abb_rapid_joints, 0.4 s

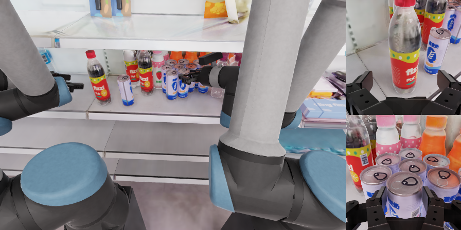R joints -189 -56 143 -234 -44 -25, 499 9 122, 69 63 -37, 67 -74 0, 47. L joints -144 -73 142 -188 -147 56, 382 417 147, 71 -53 -47, -59 -80 0, 85. Camera -151 39 501, 73 3 -69, 5 -100 1
T_ROB_R: MoveAbsJ [-188.9,-55.6,142.8,-234.4,-43.7,-24.9], vmax, fine, tool0;
T_ROB_R: g_MoveTo 47.0;
T_ROB_L: MoveAbsJ [-144.1,-73.2,141.7,-187.7,-147.4,56.1], vmax, fine, tool0;
T_ROB_L: g_MoveTo 84.9;

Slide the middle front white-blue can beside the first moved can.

T_ROB_R: MoveAbsJ [-189.0,-56.2,143.0,-234.2,-43.6,-25.0], vmax, fine, tool0;
T_ROB_R: g_MoveTo 6.8;
T_ROB_L: g_MoveTo 85.0;
